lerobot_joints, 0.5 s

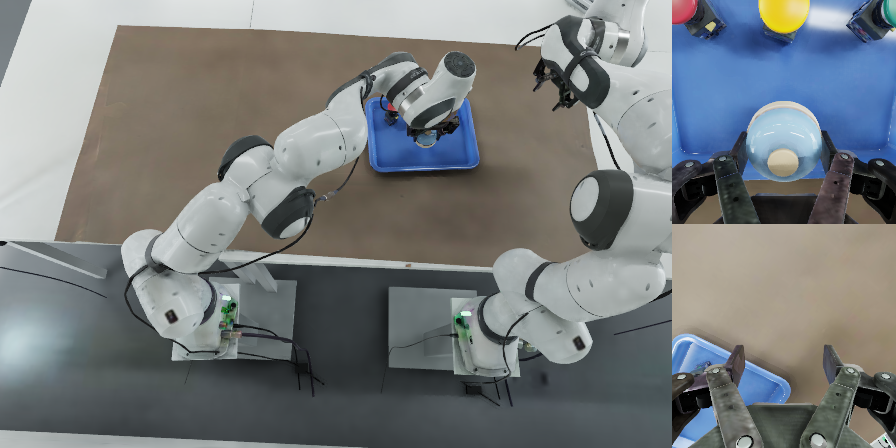R joints -61 3 50 -112 -3 113 46, 558 -504 206, 0 0 -100, -80 -60 0, 71. L joints -59 48 3 -59 2 111 -59, 492 -207 87, 9 -2 -100, 10 -99 3, 63. Camera -152 28 1127, 33 1 -94, 6 -100 1
{"right_j1.pos": -60.6, "right_j2.pos": 2.6, "right_j3.pos": 50.4, "right_j4.pos": -111.6, "right_j5.pos": -3.1, "right_j6.pos": 113.4, "right_j7.pos": 46.0, "right_grip.pos": 80, "left_j1.pos": -59.1, "left_j2.pos": 47.6, "left_j3.pos": 3.1, "left_j4.pos": -58.7, "left_j5.pos": 1.8, "left_j6.pos": 111.0, "left_j7.pos": -59.3, "left_grip.pos": 71}

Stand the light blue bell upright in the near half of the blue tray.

{"right_j1.pos": -60.6, "right_j2.pos": 2.6, "right_j3.pos": 50.4, "right_j4.pos": -111.6, "right_j5.pos": -3.1, "right_j6.pos": 113.4, "right_j7.pos": 46.0, "right_grip.pos": 80, "left_j1.pos": -58.1, "left_j2.pos": 53.0, "left_j3.pos": 2.1, "left_j4.pos": -54.4, "left_j5.pos": 0.2, "left_j6.pos": 110.0, "left_j7.pos": -58.7, "left_grip.pos": 27}
